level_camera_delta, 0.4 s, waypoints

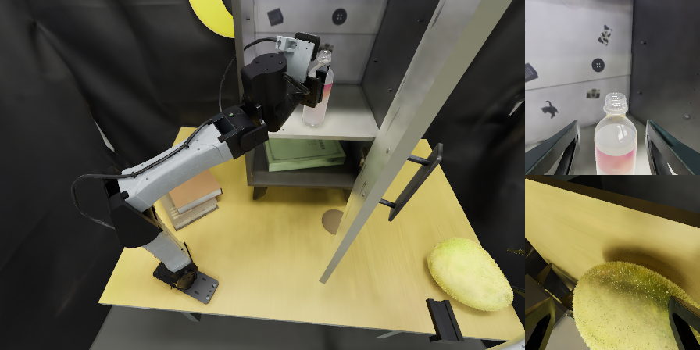R 694 686 228, -41 70 58, -12 59 -80, 97. L 107 258 523, 52 -11 85, 85 -1 -53, 60. Camera 781, 0 77 64, 100 0 0

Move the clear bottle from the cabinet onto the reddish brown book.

R500500500500500500501 L535499548499501501491
